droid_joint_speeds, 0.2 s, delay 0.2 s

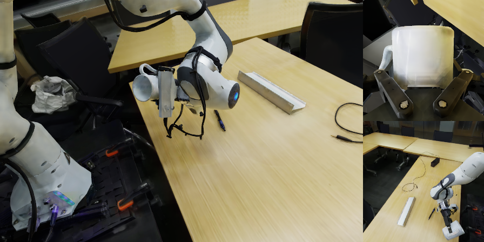R joints -1 33 -3 -127 58 89 -44, 362 204 131, -45 87 -19, -37 -38 -85, 86. Camera 255 -492 556, 19 72 -66, 90 -40 -18

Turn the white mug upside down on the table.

[0.02, 0.09, 0.15, 0.18, -0.10, -0.02, -0.54, 0.47]
